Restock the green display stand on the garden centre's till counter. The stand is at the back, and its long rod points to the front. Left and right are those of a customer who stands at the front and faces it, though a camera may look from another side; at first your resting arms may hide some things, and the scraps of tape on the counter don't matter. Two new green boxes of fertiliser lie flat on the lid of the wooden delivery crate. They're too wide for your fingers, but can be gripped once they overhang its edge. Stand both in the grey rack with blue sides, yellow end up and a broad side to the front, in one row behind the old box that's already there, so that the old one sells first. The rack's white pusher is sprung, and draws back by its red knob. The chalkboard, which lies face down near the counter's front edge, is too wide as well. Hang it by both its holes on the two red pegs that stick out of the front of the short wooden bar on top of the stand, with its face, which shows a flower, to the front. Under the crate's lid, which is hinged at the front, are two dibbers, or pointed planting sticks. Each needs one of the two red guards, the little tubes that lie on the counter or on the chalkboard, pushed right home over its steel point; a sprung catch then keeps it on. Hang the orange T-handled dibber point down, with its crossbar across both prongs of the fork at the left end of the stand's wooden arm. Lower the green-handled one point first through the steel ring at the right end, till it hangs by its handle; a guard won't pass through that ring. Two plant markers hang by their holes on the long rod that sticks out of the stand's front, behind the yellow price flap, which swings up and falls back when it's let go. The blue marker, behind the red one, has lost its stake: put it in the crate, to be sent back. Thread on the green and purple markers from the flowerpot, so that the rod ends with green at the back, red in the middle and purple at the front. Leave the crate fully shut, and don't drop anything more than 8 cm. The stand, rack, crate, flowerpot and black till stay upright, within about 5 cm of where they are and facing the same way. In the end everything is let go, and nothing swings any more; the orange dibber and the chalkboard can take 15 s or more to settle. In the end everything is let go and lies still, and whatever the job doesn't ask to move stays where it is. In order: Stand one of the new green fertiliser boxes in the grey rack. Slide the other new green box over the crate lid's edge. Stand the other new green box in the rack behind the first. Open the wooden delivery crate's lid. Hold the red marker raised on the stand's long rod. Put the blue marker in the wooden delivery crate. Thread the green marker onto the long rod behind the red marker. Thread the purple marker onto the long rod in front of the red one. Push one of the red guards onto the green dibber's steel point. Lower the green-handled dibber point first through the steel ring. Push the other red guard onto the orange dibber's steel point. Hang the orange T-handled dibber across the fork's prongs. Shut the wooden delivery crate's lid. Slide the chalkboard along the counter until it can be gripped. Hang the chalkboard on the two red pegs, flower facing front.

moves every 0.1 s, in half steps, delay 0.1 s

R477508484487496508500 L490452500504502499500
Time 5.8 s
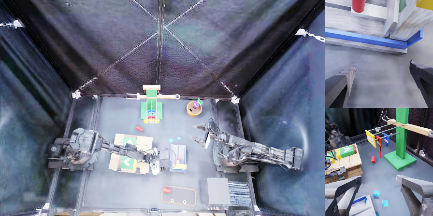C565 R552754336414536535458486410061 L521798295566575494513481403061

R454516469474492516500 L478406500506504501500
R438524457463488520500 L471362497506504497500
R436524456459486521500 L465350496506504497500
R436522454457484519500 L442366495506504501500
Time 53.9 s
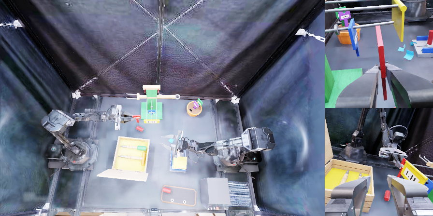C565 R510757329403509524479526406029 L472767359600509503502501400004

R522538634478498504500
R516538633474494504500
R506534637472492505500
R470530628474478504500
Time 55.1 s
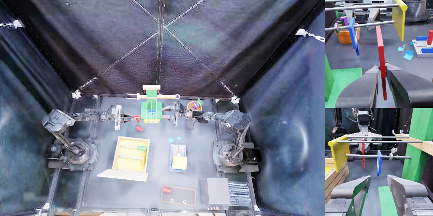C565 R507769369401511507493502400029 L472767359600509503503499400004

R496494499
R498496498
hold
hold
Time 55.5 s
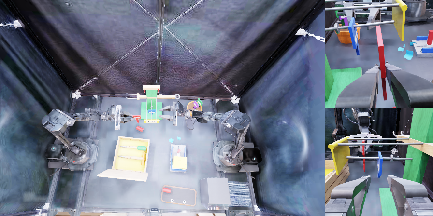C565 R507768369401510507493501400029 L472767359600509503503499400004

R474500502
R448506506
R440510504500500500495
R442508503500500498495
R466506504500502498488
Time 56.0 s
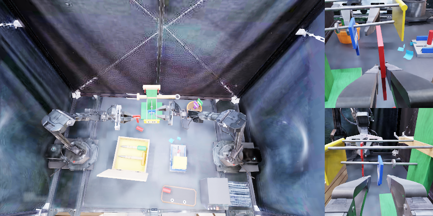C565 R498769369401509506494501400025 L472767359600509503503499400004

R485504505500502500490
R497504505500502500488
R501502506502500500492
R501502504502500500487
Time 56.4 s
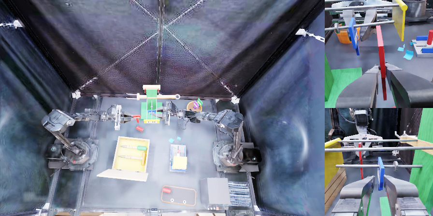C565 R496769370401509507493500400011 L472767359600509503503499400004

R500502502502500500491
R500498498
R501496492
R502494475
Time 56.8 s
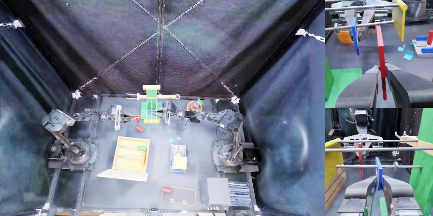C565 R495769370401509507493500400005 L472767359600509503503499400004

R503496455
R502494441
R502494437
R504494437
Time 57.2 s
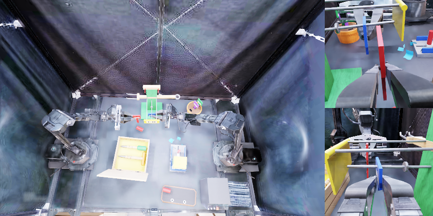C565 R495769363401509508492501400005 L472767359600509503503499400004

R503496435
R504496437
R504496437
R506498438
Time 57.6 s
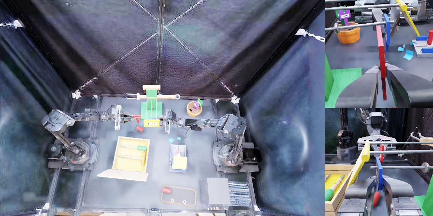C565 R496768353401509508492501400005 L472767359600509503503499400004

R506498438
R540498459
R572496482
R594494503
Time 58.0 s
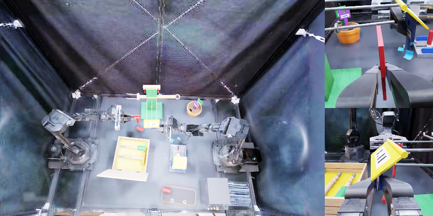C565 R498768345401510506494500400005 L472767359600509503503499400004

R601496510
R584492480498504488496
R569488448494508479496
R522488413487506470496
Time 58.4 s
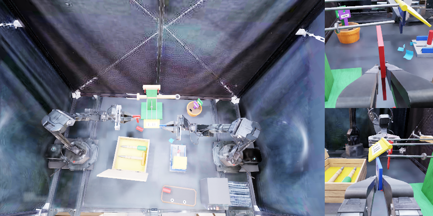C565 R515766344402514510490501400005 L472767359600509503503499400004

R485494397482506464496
R457500398473506460496
R438496405465510459496
R429494412458512456496
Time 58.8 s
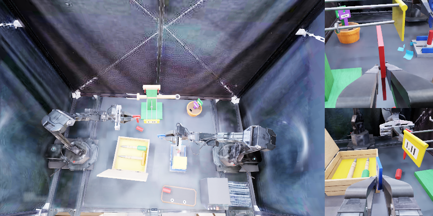C565 R509765326408538510485489402005 L472767359600509503503499400004

R425492413452512455496
R423498415447510450496
R423502413443510447496
R421510416438506443496
